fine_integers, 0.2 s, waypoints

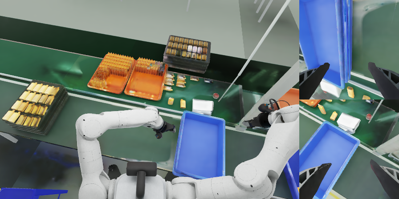R 364 -576 456, 40 15 -90, 34 -94 0, 82. L 371 -157 252, 9 -49 -87, 19 86 -47, 81. Camera -94 -21 1285, 57 0 -82, 3 -100 3
36390,-57617,45627,-29475,-5214,-6665,8174,37063,-15656,25226,2407,29025,-7567,8119

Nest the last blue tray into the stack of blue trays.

done
